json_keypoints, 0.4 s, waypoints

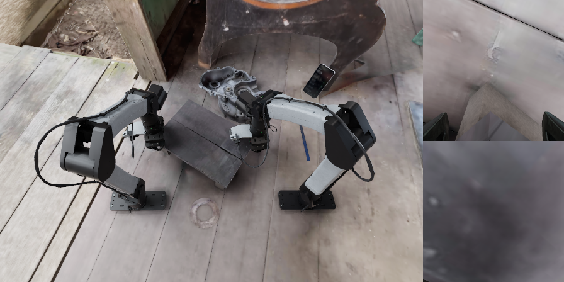R 213 -130 72, -1 -3 -100, 99 13 -1, 75. L 221 249 76, -3 1 -100, 99 15 -3, 75. Camera -198 40 850, 47 0 -88, 0 -100 0
{"right": {"points": [214.0, -126.2, 191.8, 165.7, -136.0, 72.5, 260.4, -123.9, 71.3]}, "left": {"points": [225.3, 247.1, 195.6, 268.4, 256.2, 74.3, 174.1, 241.6, 77.2]}}

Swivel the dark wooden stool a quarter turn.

{"right": {"points": [188.7, -114.1, 188.9, 140.0, -114.7, 69.2, 235.7, -116.7, 68.6]}, "left": {"points": [262.6, 230.1, 196.3, 310.2, 230.6, 76.0, 213.7, 231.0, 76.5]}}
